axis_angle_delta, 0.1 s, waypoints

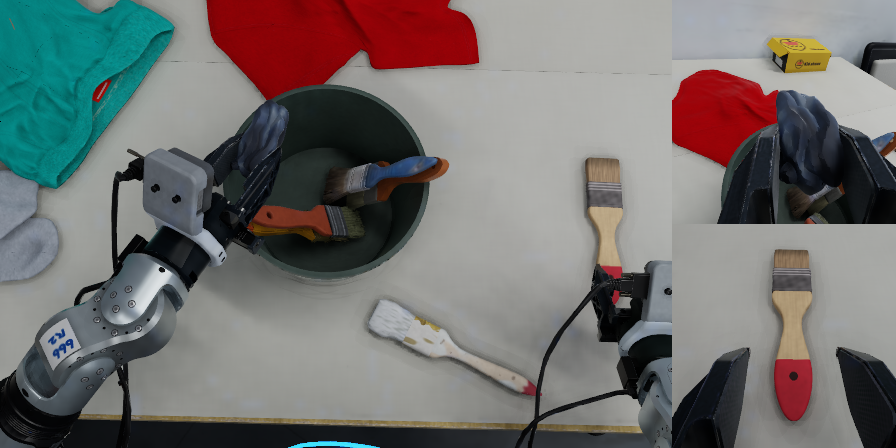R 304 -287 57, 85 3 -53, 2 -100 -1, 49. L 352 86 214, 87 -47 -12, -44 -87 21, 30. Camera 92 17 842, 30 0 -95, 5 -100 2

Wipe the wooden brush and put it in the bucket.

right position: -0.4 -0.4 -0.4; rotation: -0.67 0.35 -0.65 1.1; gripper: 5.0
left position: 0.0 0.1 0.0; rotation: 0.18 -0.33 0.93 0.5; gripper: 0.0
